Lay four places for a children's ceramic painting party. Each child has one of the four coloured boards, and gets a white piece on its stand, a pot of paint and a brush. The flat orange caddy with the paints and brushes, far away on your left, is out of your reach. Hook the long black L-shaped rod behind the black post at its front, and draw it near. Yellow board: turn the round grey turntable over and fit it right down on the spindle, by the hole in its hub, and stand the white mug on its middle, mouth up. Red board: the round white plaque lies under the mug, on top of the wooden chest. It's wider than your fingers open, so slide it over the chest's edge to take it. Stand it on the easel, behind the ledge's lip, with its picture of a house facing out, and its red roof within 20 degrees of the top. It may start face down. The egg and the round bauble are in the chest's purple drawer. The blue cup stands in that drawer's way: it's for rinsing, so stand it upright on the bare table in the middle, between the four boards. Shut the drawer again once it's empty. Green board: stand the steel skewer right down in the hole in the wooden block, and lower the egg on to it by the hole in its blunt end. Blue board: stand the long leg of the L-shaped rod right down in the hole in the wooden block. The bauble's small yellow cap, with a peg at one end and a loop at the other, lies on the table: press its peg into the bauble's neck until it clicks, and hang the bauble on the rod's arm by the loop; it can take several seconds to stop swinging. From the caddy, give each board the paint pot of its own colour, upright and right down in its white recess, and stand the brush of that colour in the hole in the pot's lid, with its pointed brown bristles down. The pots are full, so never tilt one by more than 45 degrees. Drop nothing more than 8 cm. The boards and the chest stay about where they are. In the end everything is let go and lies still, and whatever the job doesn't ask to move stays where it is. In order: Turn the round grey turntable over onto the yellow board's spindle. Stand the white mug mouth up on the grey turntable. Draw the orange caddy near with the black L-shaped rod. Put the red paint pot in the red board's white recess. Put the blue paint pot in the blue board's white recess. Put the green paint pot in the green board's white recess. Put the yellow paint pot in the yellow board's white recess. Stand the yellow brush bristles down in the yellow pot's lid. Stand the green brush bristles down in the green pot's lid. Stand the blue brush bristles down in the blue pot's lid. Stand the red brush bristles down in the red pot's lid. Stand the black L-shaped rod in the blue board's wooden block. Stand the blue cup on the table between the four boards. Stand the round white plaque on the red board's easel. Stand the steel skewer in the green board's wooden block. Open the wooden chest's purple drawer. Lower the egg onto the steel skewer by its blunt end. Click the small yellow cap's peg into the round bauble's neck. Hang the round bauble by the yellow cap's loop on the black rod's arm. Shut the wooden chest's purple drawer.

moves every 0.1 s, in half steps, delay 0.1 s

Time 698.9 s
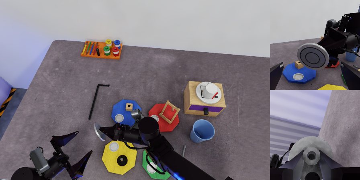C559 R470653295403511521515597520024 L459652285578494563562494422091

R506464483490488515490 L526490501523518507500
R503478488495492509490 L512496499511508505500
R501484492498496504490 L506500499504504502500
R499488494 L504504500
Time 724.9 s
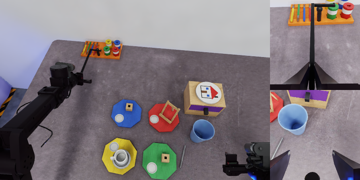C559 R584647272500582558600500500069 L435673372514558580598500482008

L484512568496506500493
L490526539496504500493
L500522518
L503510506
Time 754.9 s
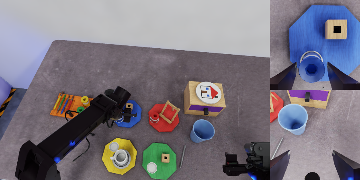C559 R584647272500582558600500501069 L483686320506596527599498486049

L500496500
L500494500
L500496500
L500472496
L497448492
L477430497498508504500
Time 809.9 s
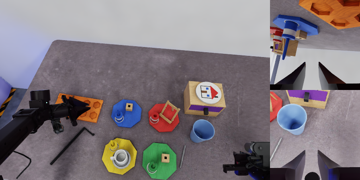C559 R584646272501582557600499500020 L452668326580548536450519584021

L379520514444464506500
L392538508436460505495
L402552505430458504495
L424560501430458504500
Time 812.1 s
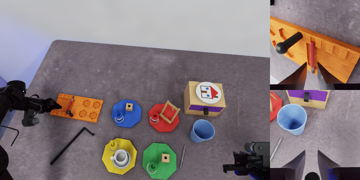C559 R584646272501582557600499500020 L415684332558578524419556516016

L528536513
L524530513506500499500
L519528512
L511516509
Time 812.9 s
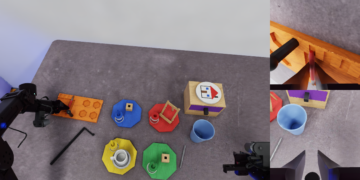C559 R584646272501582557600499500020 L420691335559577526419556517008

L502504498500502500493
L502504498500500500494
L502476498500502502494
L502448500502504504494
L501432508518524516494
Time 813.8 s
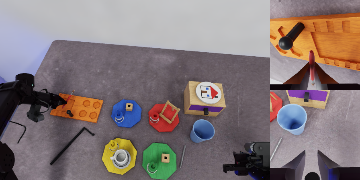C559 R584646272501582557600499500020 L421679338551582525420535548007

L533446508547566543494
L548452501547566545494
L558456497547566545494
L564458497547566545494
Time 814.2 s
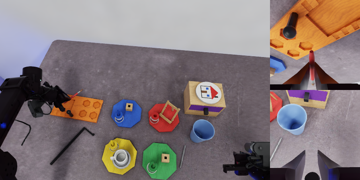C559 R584646272501582557600499500020 L430671337540587529444499583007

L566456498549566545493
L568454500549564545493
L569452502551564544493
L568452500552562546493
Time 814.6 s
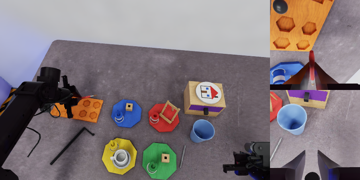C559 R584646272501582557600499500020 L445665334531588537487465593008

L568450500554562546493
L573448502554562548493
L573446504556560548493
L577444503556558548493
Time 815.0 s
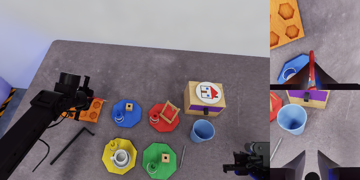C559 R584646272501582557600499500020 L460659332524583551536444574008

L577440503558556548493
L581438503558554550493
L583436503560554550493
L591438500562552549493
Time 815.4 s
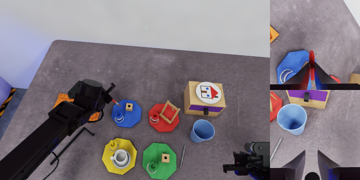C559 R584646272501582557600499500020 L477653329523571566575444534008

L596440497562548551493
L610458490562542549493
L619480484560538546493
L622506478551530539493
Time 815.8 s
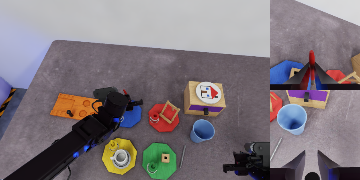C559 R584646272501582557600499500020 L494648327526556579593464495008

L620512476546522533493
L602516480539516524493
L589516484532512518493
L554514496523506507493
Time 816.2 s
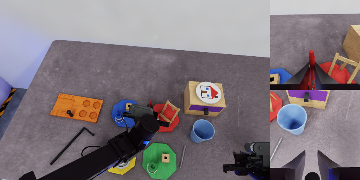C559 R584646272501582557600499500020 L517657320530543585595493470008

L528518503516502500493
L507504509510498497493
L503490508507498495493
L503478506507500493493
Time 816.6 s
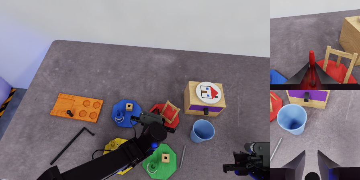C559 R584646272501582557600499500020 L524664319530538588594502467008

L503478506505500493493
L503480506506500495493
L503478506506500495493
L503480506504500496493
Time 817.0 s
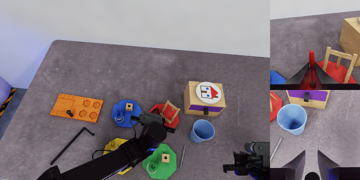C559 R584646272501582557600499500020 L524664319530537588594502467008

L500484504
L500490502
L500496502
hold
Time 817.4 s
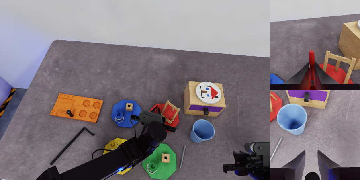C559 R584646272501582557600499500020 L524661319531535588594501467008

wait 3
L500504498
L497506494496498500493
L497506494
L500506496
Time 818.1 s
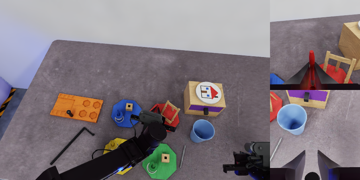C559 R584646272501582557600499500020 L524662319530536588595500468008

L500508496
L500512498
L500518498
L502522498
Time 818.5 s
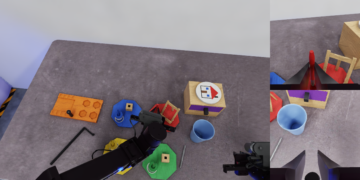C559 R584646272501582557600499500020 L524662319530536588595500468008

L500528496
L500528496
L500526496
L500524498
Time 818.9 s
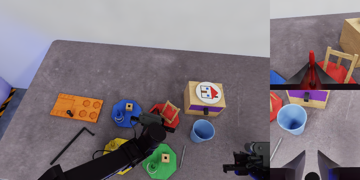C559 R584646272501582557600499500020 L524665319530536588595500468008

L500524498
L500526496
L500526496
L500526498
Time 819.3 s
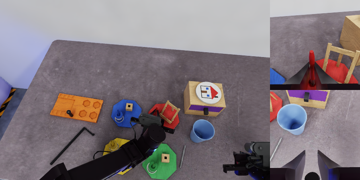C559 R584646272501582557600499500020 L524668319530536588595500468008

L500526496
L500526496
L500526496
L500526496
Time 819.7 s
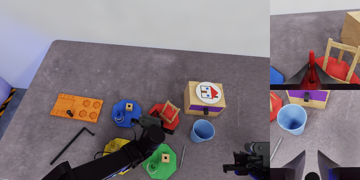C559 R584646272501582557600499500020 L524671319530536588595500468008

L500526496
L500520496
L500514496
L500512496
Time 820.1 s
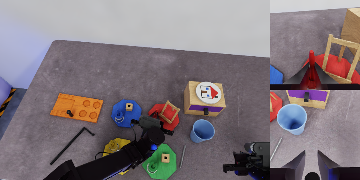C559 R584646272501582557600499500020 L524673319530536588595500468008

L500512496
L500508498
hold
hold
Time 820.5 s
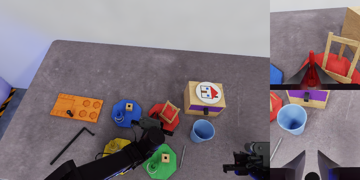C559 R584646272501582557600499500020 L524674319530536588595500468008

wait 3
L500502500500500502514
L500500500500500502514
L500500500500500500511
hold
hold
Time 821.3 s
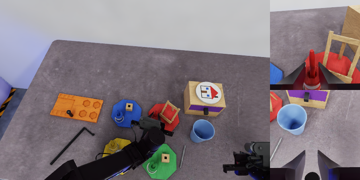C559 R584646272501582557600499500020 L524675319529537588595500468020

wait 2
L488490479498500504500
L473480459497500506500
L439472457485500526500
L408470466473498541500
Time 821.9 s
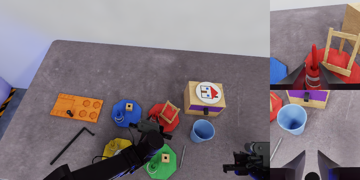C559 R584646272501582557600499500020 L521673314528540587595504468021

L378476474462498555500
L370482473455500562500
L368484469446502560500
L365486465442502559500
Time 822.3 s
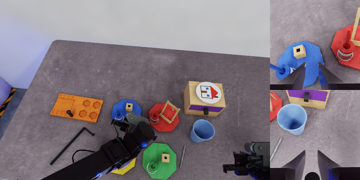C559 R584646272501582557600499500020 L503666310513561578592523467021

L363498461438502555500
L361508460435502552500
L363526459433500544500
L366540459430500538500
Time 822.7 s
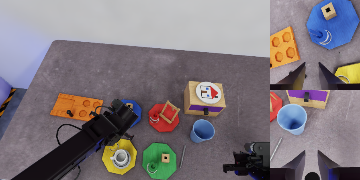C559 R584646272501582557600499500020 L475664305484587546580539454021

L375550460429500528500
L381552461430498520500
L385552461429496510507
L389552462430496504507
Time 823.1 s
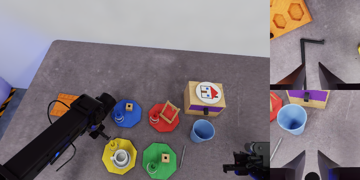C559 R584646272501582557600499500020 L451673300468595505576529441022

L405542464437496499500
L422534469447496494500
L451518475463496492500
L469510479475498493500
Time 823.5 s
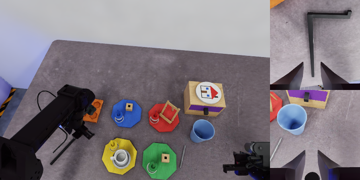C559 R584646272501582557600499500020 L433682297469590471578508438027

L490500483485500496500
L498498486490500497500
L501496488494500499500
L501496488494498499500
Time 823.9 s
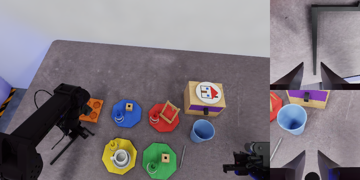C559 R584646272501582557600499500020 L431683296470589466579503438027

L501496488494498499500
L501494488494500499500
L499496490
L499498494
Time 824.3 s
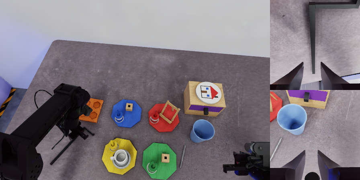C559 R584646272501582557600499500020 L431682295471589464579501438027

hold
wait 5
L495514494
L488532487
L486544487
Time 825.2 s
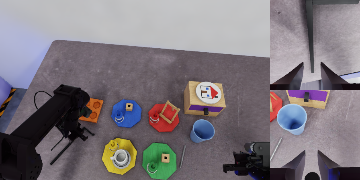C559 R584646272501582557600499500020 L430684293471588462579500438027

L487544491
L489538495
L489532495
L494518501
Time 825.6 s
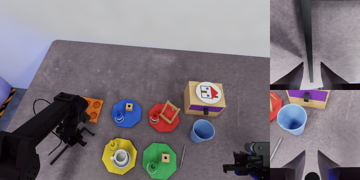C559 R584646272501582557600499500020 L428692289471588462579499439027

L496506504
L499502506504500502473
L499502506502500502473
L498502504502500500487
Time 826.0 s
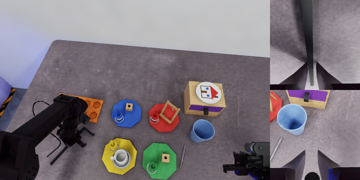C559 R584646272501582557600499500020 L427693289471588462579499439014

L500502504502498500493
L500502504502500500493
L500502504502500500493
L500502504
L500502504
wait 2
L506474501
L510448501
L548432495501502488493
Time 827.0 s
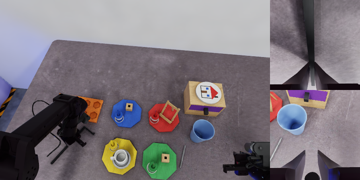C559 R584646272501582557600499500020 L427691291472589464579501439008

L583432487500506480493
L615436487500508468493
L624438492500510462493
L620436509501514452493
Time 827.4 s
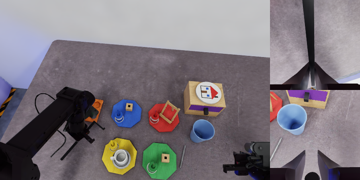C559 R584646272501582557600499500020 L441681292481593469576494435008

L615434521504518445493
L602440533507522441493
L597444537511526440493
L591446542515528440493
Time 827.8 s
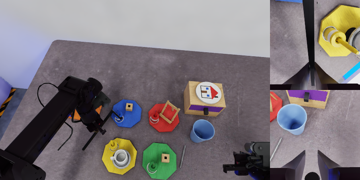C559 R584646272501582557600499500020 L465667299516596477561473426008

L590446546519530441493
L588446546521532441493
L588444546524532443493
L588444544526532443493
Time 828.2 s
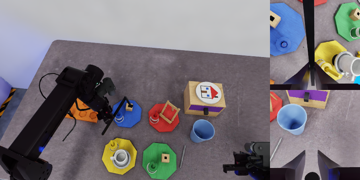C559 R584646272501582557600499500020 L481657309546587486535467412008

L588446544530532444493
L572464550530534444493
L559480556532536446493
L522522566531532450493
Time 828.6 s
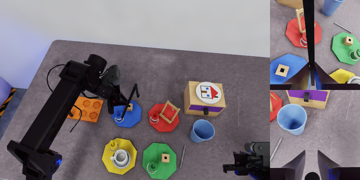C559 R584646272501582557600499500020 L495649320571569490507479403008

L492550573531530452493
L483554560524520463493
L488546536517514474493
L503514510512510485493
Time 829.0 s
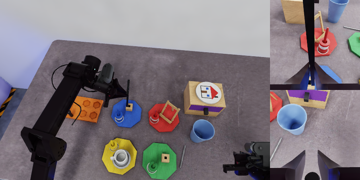C559 R584646272501582557600499500020 L493659334585552489490496401008

L508502499505506489493
L506500495497504494493
L506496495
L503496494
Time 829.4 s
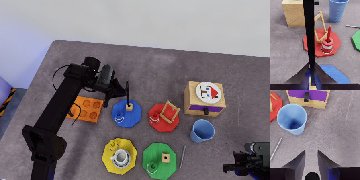C559 R584646272501582557600499500020 L494661335586549490487501401008

L503500492
L502500496
hold
hold
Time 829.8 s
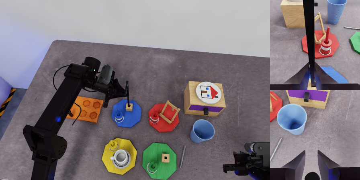C559 R584646272501582557600499500020 L494660334587548488487499401008

hold
hold
L502504498502502500493
L500506498504504500493
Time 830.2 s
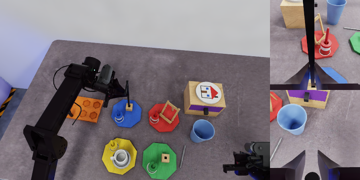C559 R584646272501582557600499500020 L494660334587547488486499401008

L500512498
L500514498
L500516500
L502510502
